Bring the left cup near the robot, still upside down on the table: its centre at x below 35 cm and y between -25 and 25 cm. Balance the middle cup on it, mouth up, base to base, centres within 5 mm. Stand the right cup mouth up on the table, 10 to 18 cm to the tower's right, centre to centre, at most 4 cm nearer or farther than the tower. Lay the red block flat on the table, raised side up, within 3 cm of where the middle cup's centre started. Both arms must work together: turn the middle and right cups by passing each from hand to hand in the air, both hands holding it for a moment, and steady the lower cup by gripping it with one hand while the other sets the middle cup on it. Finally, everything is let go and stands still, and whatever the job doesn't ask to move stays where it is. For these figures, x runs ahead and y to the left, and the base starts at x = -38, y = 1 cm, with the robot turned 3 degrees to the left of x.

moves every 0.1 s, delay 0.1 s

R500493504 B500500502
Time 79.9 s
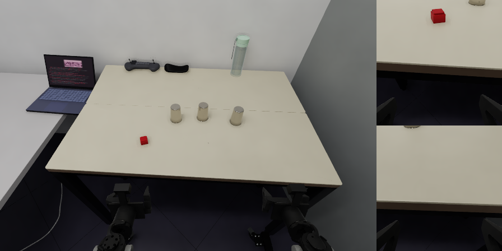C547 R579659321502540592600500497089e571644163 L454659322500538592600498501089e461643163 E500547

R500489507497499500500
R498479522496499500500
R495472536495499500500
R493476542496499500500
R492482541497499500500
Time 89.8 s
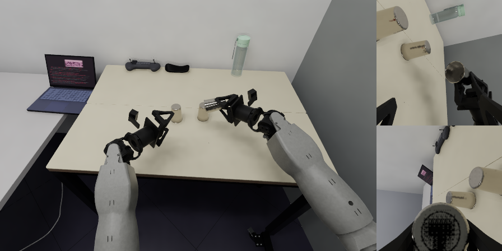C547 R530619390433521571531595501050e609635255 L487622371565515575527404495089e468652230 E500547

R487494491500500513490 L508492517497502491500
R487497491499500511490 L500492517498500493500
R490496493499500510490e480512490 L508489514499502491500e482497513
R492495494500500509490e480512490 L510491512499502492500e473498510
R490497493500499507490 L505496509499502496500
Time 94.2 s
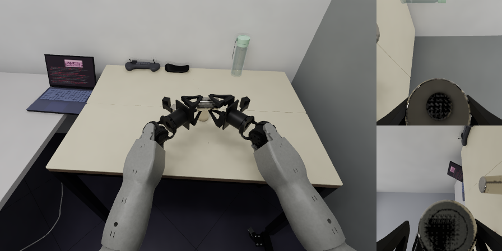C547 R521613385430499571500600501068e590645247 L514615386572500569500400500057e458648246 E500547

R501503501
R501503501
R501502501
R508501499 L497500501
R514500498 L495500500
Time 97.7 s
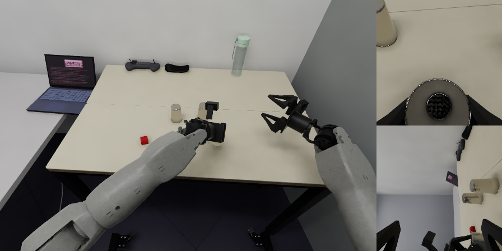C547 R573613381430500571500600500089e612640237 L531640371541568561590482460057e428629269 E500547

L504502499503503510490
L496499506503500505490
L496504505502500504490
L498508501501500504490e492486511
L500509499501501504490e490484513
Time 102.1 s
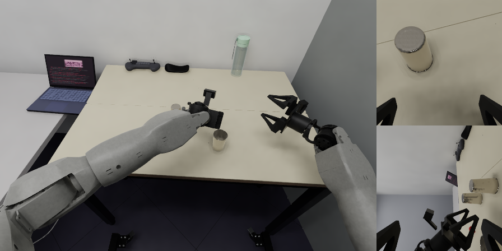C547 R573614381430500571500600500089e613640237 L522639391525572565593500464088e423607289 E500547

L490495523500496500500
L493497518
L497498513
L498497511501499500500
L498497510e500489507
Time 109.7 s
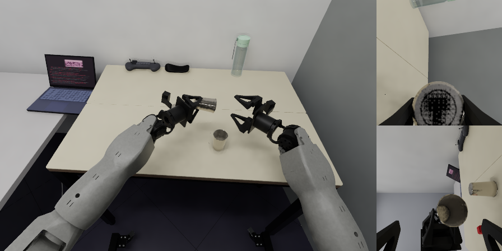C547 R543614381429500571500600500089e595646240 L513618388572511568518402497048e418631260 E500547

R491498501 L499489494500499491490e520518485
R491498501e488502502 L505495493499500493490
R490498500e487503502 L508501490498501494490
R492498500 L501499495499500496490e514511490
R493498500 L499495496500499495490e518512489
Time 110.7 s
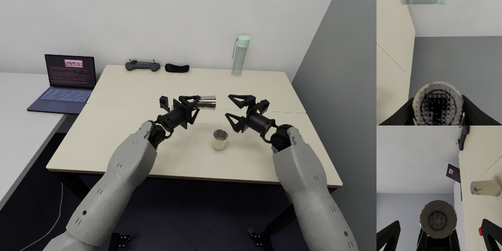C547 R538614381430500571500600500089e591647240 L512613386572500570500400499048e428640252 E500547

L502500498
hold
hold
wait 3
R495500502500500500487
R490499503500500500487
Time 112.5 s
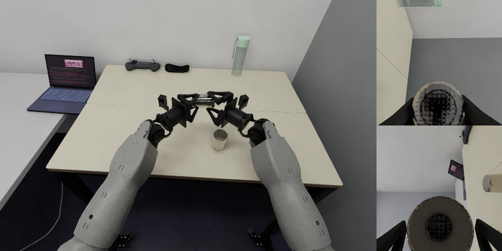C547 R520611385429500570500600500075e579647246 L512612386571498570499400499048e435643250 E500547

R501501500500501500474 L498501501
R501501500500501500474 L497499502
R501501500500500501487 L498500501
R502500501500500501494
R501499500500500500494
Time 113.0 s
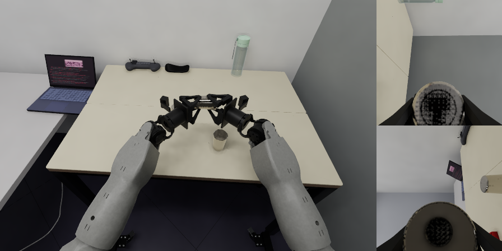C547 R520612386429501571501600500057e579647246 L513613385572499569499400499048e436643249 E500547

R501499500501500500494
R501500500500500500504
hold
L499500500500500500522
L500500501500500500522
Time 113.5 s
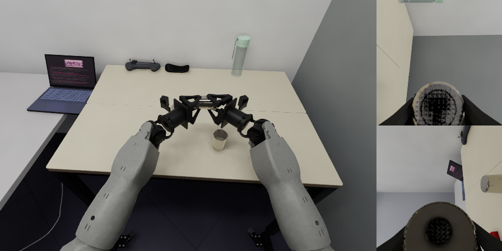C547 R520612386429500571500600500057e579647246 L513613385572499569500400499051e436643249 E500547

L500500500500500500516
R497501499500500500490
R498501500500500500504
hold
hold
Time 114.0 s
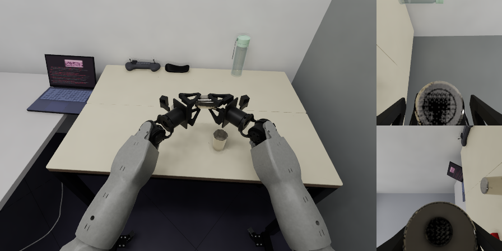C547 R520612386430500571500600500056e579647246 L512612385572499569500400499069e436643249 E500547

R502500500 L494499499
R505499500 L487500498
R510500499501499498500 L476502495499500501500
R514501498502498495500 L465503493499500503500e488502487
R512500499501499496500 L475503495e497503489
R513500497503498491500 L483507494498500506500
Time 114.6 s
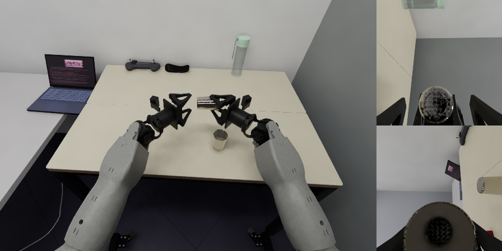C547 R523613386429502570504600501056e583646247 L501612384571501570501400500069e432643247 E500547

R513500494505496486500 L487512490496501512500
R515499493506494482500 L480510490496500517500
R521498496506495481500 L474511493496499519500
R521497496507495481500 L477510493496500519500e483493500
R518497495507495482500e549479510 L479510493496500519500e487494501
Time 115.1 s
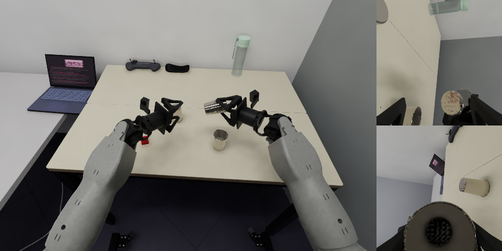C547 R530614382426516565529595510056e596642248 L493620380568524569526404508069e424641245 E500547

R516499493506494482500e553476510 L482508493496500518500
R520499493506494479500e554472510 L484509491496501518500
R526496496508494478500e551470510 L479509493496501519500
R525494497508494479500 L478509494496500519500
R522495496507495481500 L479508494496500519500
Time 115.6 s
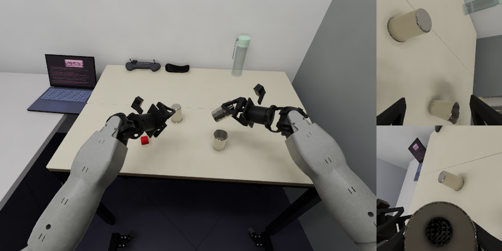C547 R537616378427534559556579523056e617632252 L483626376555551566556419516069e415636246 E500547

R519497495506495482500e542466508 L481508493496501519500e467475511
R514498492506494482500e544461508 L480508493496501519500e463471512
R520496493507494480500e544458508 L473507495496500521500e464469513
R530491499509495478500e540458507 L471504497496499520500
R527490499508495480500 L476504497496499519500
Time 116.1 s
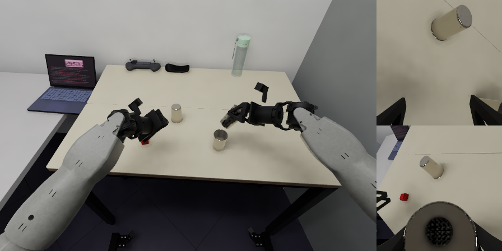C547 R544618374435551556575555537056e634618254 L474634372535573559580444522069e402625251 E500547

R521493497507495481500 L475505495496500520500e440414532
R515496494507494482500e525465505 L466505496496499524500e440393539
R513499492506494483500e526462505 L460507495495498527500e444376546
R519493497506495484500 L456510492494498529500e451366549
R521485504507498488500 L452512491494497529500e457365547
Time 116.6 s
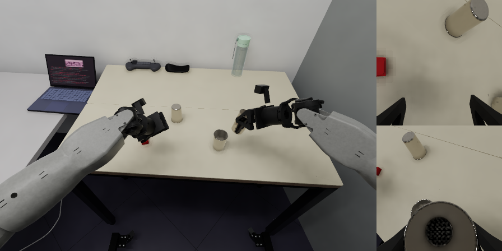C547 R552620370447565554583525550056e646603256 L474636370524580556588458521069e389608260 E500547

R513490502505498491500e514474504 L444514491493496531500e462360547
R506498497503497492500e513474504 L438515491493495531500e466358546
R506497497502497493500 L433515491493494532500e471359544
R510487504505499494500 L428515491493493532500e475360542
R508491504503500496500 L426514493494492530500e477371536
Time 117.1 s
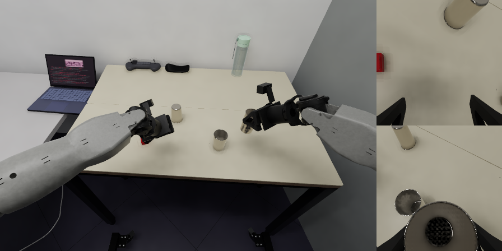C547 R557618369455569557583509555056e652593257 L477638369518583553593468518069e385594269 E500547

R502498500e507482504 L425511494495491527500e479381529
Re507480504 L425509496496491525500e480392524
R502493504 L426507498497491523500e482403518
R508485507504501498500 L427505498497491522500e486406518
R508492504504500495500 L429504499497491522500e489412516
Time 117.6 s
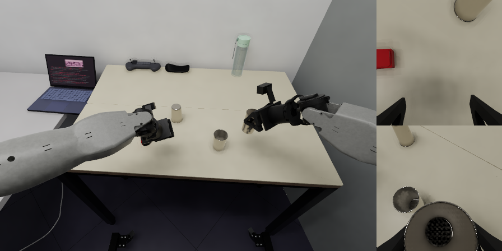C547 R558617369456569557583507556056e654587258 L475641367509586550596479518069e384579275 E500547

R505504496501498494500e506475501 L433503499497492522500e492419514
R502505495500498496500e505468501 L440501500498492519500e496426512
R503492501 L448497502499493516500e497439509
R504482507 L461496504500495512500e499457507
R503492503 L475496505501496507500e499475504
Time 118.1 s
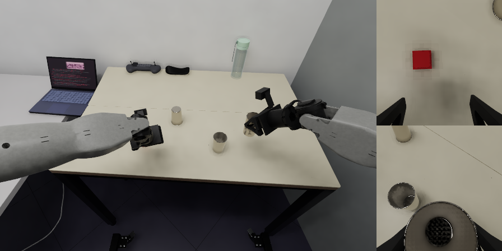C548 R554621370458570557581501559056e652585261 L456648365492588547597495525069e378567277 E500547

R501501499 L493492505501498502500
R501503499 L503493503
L503497500
R501496501 L502498499
R501496501 L502498499
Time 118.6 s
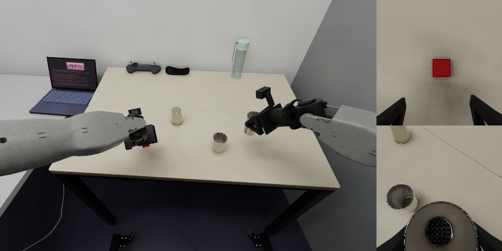C546 R557622371459571557581500558056e655584261 L454648368487587548596499528069e381562280 E500547

R500497500 L502498500
L501498500
L501498500
L500498500
L500498500
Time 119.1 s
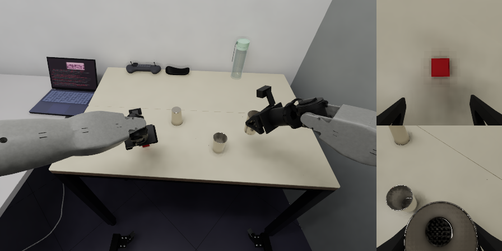C546 R558622371459570558581500558056e655584261 L454648368487587548596499527069e381562281 E500547

L500498500
L500498500
L500498500
L500507505500500500483
L499517510500499500483
L498523514500499500491e508527501
L497526511e507533498
L496528507e506533496
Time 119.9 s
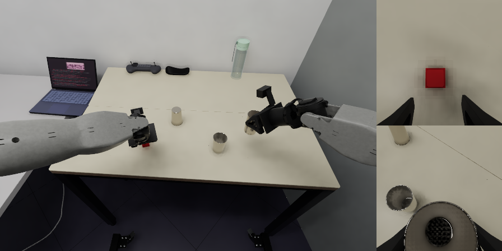C546 R558621371459570558581500558056e655584261 L455651373488586549596497528051e383566282 E500547

L493528505
L496521499
L498512501e503520495
L499505506e503523493
L496508505e503521493
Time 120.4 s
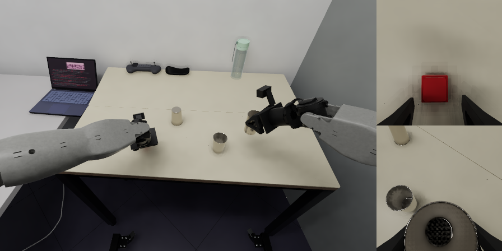C546 R558621371459570558581500558056e655584261 L454659376489587549596497528051e385576281 E500547

L494517497
L495518494497500502500
L498507500
L499502504e503509498
L499501505e503510497
